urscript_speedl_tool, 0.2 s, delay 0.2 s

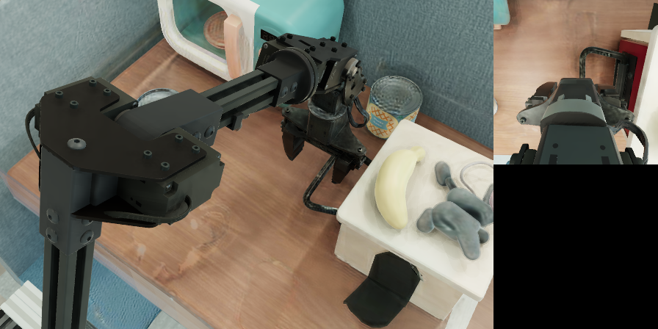R 80 539 379, 0 100 1, 81 1 -58, 49. Camera 597, 0 82 57, 100 0 0

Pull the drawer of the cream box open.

speedl(in_tool([-0.002, 0.003, 0.004, 0.00, -0.01, 0.00]), a=5)
rq_move(0)
